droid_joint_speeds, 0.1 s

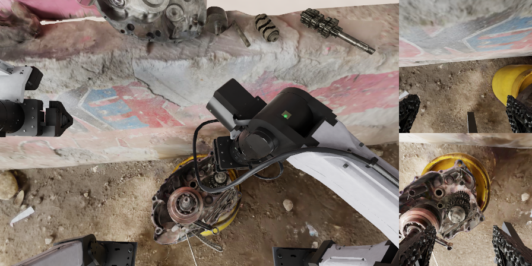R joints 46 94 97 -81 -1 38, 224 -61 225, 12 15 -98, 15 -98 -13, 63. L joints 13 78 98 -84 6 11, 274 346 312, 44 -1 -90, 0 -100 1, 94. Camera 57 3 705, 44 3 -90, 3 -100 -2

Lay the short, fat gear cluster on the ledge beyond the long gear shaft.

[0.02, 0.03, -0.16, 0.10, -0.13, 0.04, 0.32, 0.00, 0.00, 0.00, 0.00, 0.00, 0.00, 0.00]
